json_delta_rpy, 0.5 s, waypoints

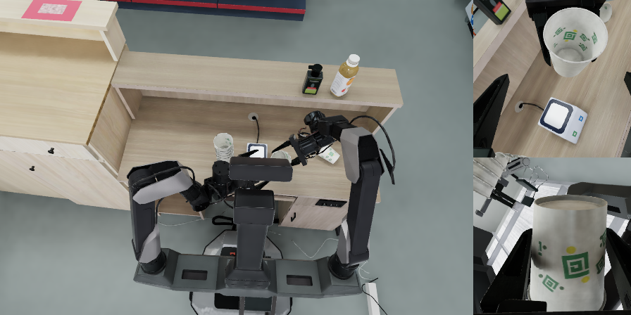R 316 -110 267, -20 82 -53, -69 -50 -52, 59. L 259 -38 317, 57 -79 -20, -75 -42 -51, 101. Camera -142 45 1158, 46 0 -89, 2 -100 1

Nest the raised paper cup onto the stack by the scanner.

{"right": {"position": {"x": -0.6, "y": 11.9, "z": 12.0}, "rotation": {"roll": 1.6, "pitch": 2.1, "yaw": -1.2}, "grip": 0.45}, "left": {"position": {"x": -4.6, "y": -8.8, "z": 1.3}, "rotation": {"roll": 0.0, "pitch": -1.4, "yaw": -0.8}, "grip": 0.96}}
